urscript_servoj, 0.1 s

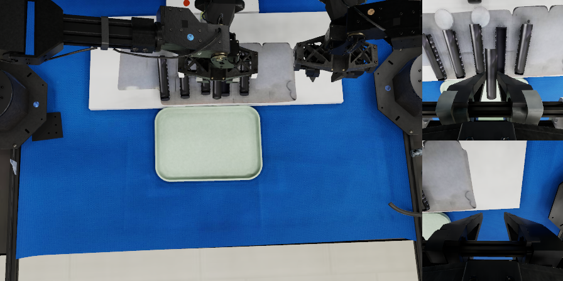R joints -8 -16 46 3 60 85, 21 -235 97, -4 0 -100, -7 -100 1, 36. L joints 1 28 -10 5 71 -87, 30 -13 88, 9 0 -100, -5 -100 0, 16. Camera -268 10 925, 19 -1 -98, -4 -100 0
servoj([-0.1342, -0.2725, 0.8068, 0.0535, 1.0436, 1.4771]) # right
rq_move(109) # right
servoj([0.0250, 0.4917, -0.1719, 0.0914, 1.2428, -1.5116]) # left
rq_move(189) # left

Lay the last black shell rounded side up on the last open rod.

rq_move(111) # right
servoj([0.0689, 0.5377, -0.2455, 0.0898, 1.2482, -1.4726]) # left
rq_move(253) # left
